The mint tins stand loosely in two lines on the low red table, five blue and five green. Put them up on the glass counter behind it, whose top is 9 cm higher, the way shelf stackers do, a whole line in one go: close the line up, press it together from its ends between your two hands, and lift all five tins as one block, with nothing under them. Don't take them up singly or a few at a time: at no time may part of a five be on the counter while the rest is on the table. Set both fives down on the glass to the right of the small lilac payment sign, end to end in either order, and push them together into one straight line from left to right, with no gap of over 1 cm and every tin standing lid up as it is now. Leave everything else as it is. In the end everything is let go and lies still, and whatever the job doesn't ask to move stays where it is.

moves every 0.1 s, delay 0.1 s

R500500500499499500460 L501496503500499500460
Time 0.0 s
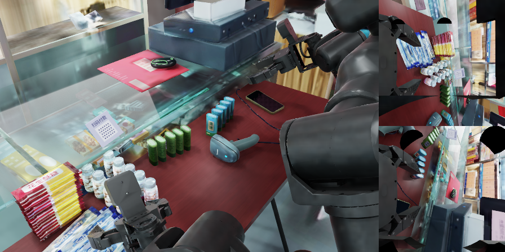C535 R547635525426556537542496591108e637631442 L460646376459561567584496555108e554626293

R500500499499498501460 L502492507501499499460
R501500499498497501460 L508483522502498498460
R501502497496496501460 L513478533503497498460
R502503496495495502460 L523473550505498498460
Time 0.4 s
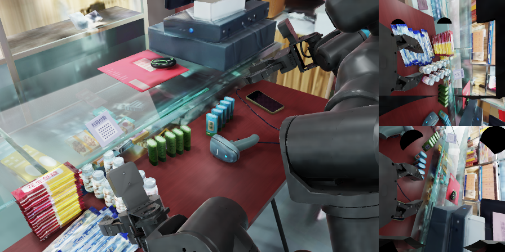C535 R547636523423556531538500593062e638631443 L463641382458562566581493558062e552629300

R502503495495494502460 L529474557505497497460
R502504496494493502460e512494510 L534476564506498497460
R502504495494492503465e512493511 L535482562505497496466e477507525
R505504497493492501478 L535490557503497493478e472506525
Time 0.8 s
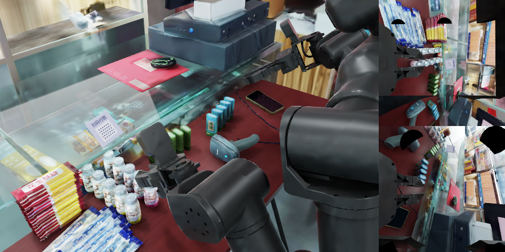C535 R546636520419555519528509595015e640629446 L474635402457558569579486560015e549635314

R504505495491492499492 L539492560502496491492e482508542
R502503496491493497500 L551493571503498487500e493508557
R501502495490493496500 L558496578503500485500e500507561
R500502495489494495500 L561500581502504483500e495503553
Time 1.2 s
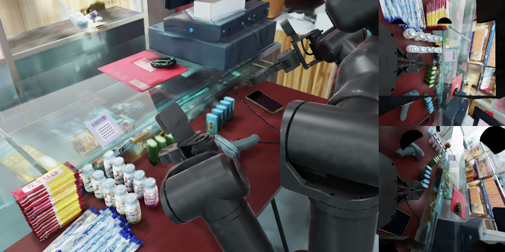C535 R547639517419558501517522596000e643625453 L484634419459560568574478564000e545637325

R501502496489495493500 L562505578501507483500e489500541
R501502495490496492500 L553510564499507486500
R500502495490497492500 L545512554497506488500
R500502494491499491500 L544511554497505488500e480495524
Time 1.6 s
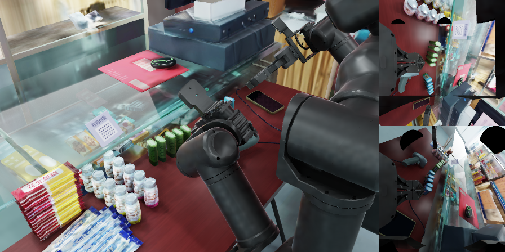C535 R548640514425565486514537592000e642619465 L505636447477567570571462560000e542638341

R500502495493501491500 L541511551496503490500e477494524
R499500496495501492500 L535511541495502492500
R504501500496503491500e520457533 L529508533495502494500
R504498500497502492500e513465526 L517505520497501496500e482494512
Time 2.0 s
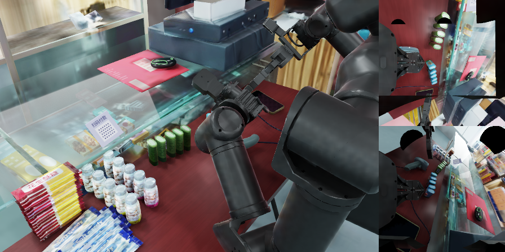C535 R547642511432570479518544588000e643610475 L520641466489574567566455560000e536635350

R504497501498502494500e507473520 L508502510498501497500e482495504
R503498505499501497500 L502502502
R501500502
hold
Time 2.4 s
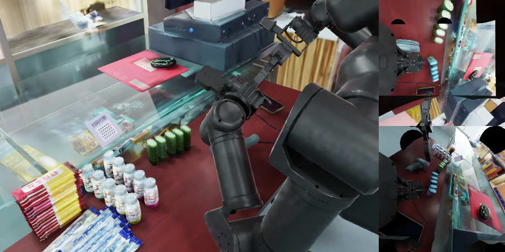C535 R548642511437574478522545586000e646601481 L524641470492576565565454561000e531634354

hold
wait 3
R490507506 L491507507
R481514512 L482515514
R476520512 L475521516499498501500
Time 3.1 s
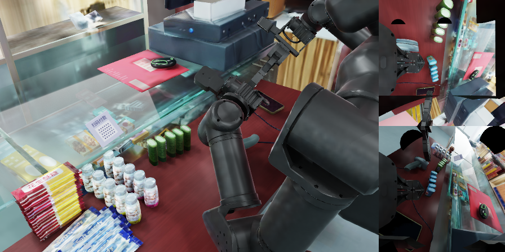C535 R546644513437574478522545587000e645601482 L522643472493575565565454560000e529633354

R475522513500499500500e486489512 L475522517e472491500
R478519509e488489511 L480519514e469490498
R486524509 L484524511
R486529507 L490530511
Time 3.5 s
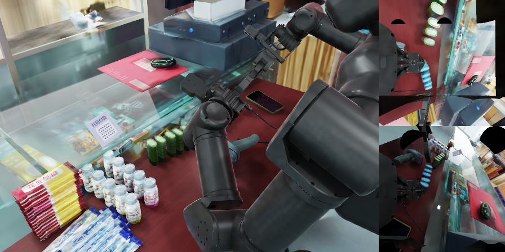C535 R537652518437574478522545587000e639598486 L513651479492575565564454561000e520630354

R490524501 L493524505e487495496
R491521497 L496521505e486495497
R491521497 L499521508
R493516494 L500517505
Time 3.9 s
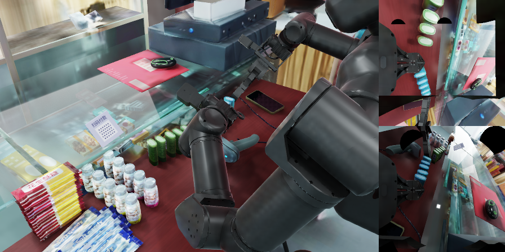C535 R532662519437574478522544587000e635600485 L510662482491576565564455561000e516628355

R494507491 L503506507
R493502488 L506499512e492494508
R495501490 L506499509e488493504
R495501491 L504501507
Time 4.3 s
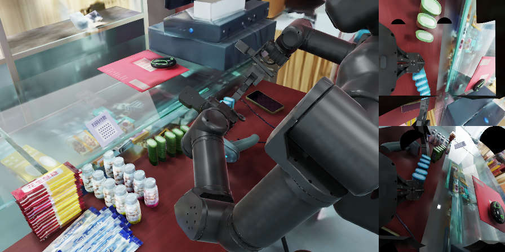C535 R530664517437574478522544587000e634602484 L512664485492576565564454562000e515627357

R495501491 L505501507
R494500489 L506500508
R496500493 L503499505e491494503
R497501494 L502499505e489493502
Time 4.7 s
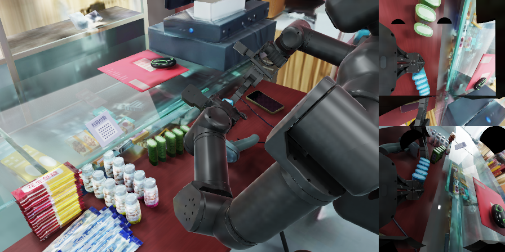C535 R529664514437574478522544587000e634604483 L514664488492576565564455562000e514626359

R497501493e501498501 L501500505
R496501491e501498501 L505500506
R495501489 L508499507
R494500488 L509498507e494495505
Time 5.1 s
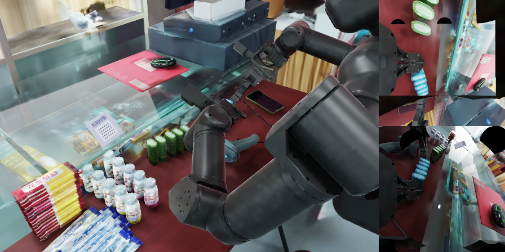C535 R529664514437575480523543587000e634603483 L512665489490576564564456563000e511624360

R494500486498498501500 L509497505e493495503
R494499485497497501500 L508497504
R494499485497497501500 L509497504
R494499486497497502500 L509497503
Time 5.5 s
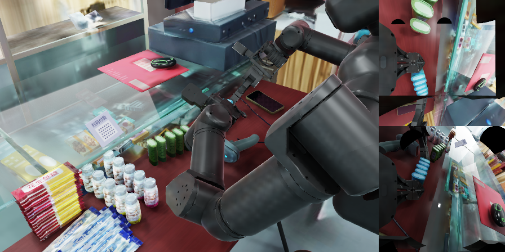C535 R529664515438576481524542588000e634603484 L512665490489576564564456563000e510623361

R494500486497498502500 L510497503
R494500486497498502500 L510497503
R494499486497498501500 L510497503
R494499486498498501500 L510497503
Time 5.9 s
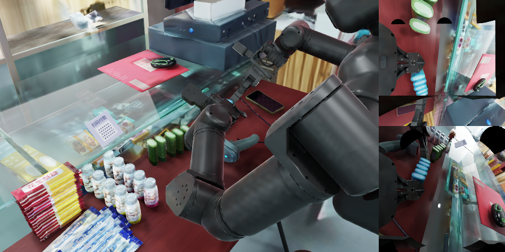C535 R529664515438576481524542587000e634603484 L512665490489576564564456563000e510622361

R494499486498498502500 L510497503
R494499486497497502500 L510497503
R494500486497497502500 L510497503
R494500486497498501500 L510497503
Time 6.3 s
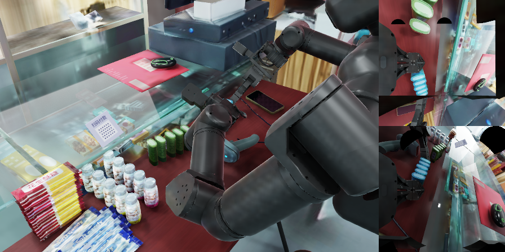C535 R529664515438576481524542588000e634603483 L512665490489576564564456563000e510622361

R495499486497498501500 L510497503
R495499486497498501500 L510497503
R494499486497498502500 L510497503
R494499486497498502500 L510497503
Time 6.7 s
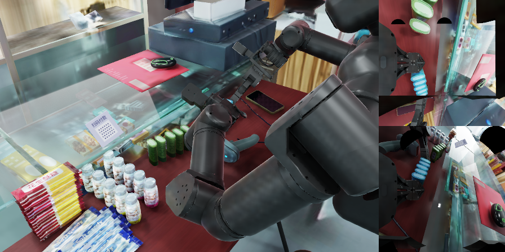C535 R529664515438576481524542588000e634603484 L512665490489577564564456563000e510622361

R494499486497497502500 L510497503
R493491487497498502500 L509488504
R493482487497498501500 L509479504
R492466489498499502500 L508462506503502499500
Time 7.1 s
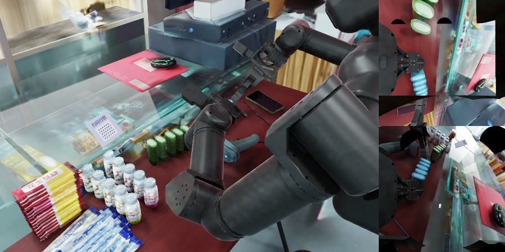C535 R529663514438576480524543587000e634603484 L512664489490577563564457564000e509622361

R490454490499499503500 L507451508503503499500
R488448491498499503500 L505444510503504499500e484483512
R487446492498499503500e488485511 L503442511503503499500e483479514
R476451498498500504500e481481513 L493448517503504500500
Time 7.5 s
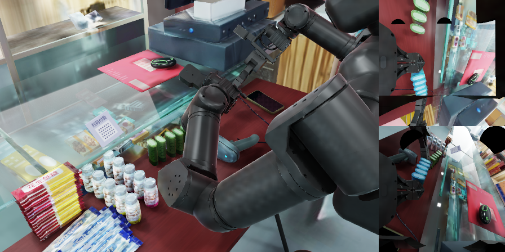C535 R529647514439577482527542587000e630600486 L511648490491578562564457563000e505617364

R469460504498500503500 L486455523504506499500
R463476505498500503500 L479471525503505499500
R462487505498500503500 L477484525502504499500
R467495502497500502500e477483507 L482492522501504499500e488471515
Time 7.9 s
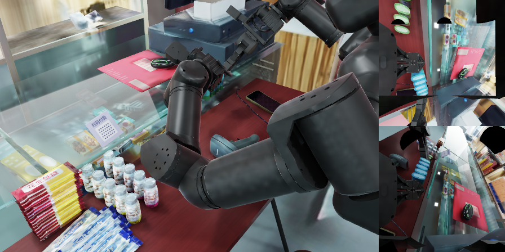C535 R519635521437576485530542586000e621593491 L502636497494577564567456559000e498607371

R465495502497499502500e478481507 L481493522502504499500e489470515
R466497504498499501500 L481494523502505500500
R466497503499500502500 L483496522501504500500
R470500499498499502500 L487499519501503500500
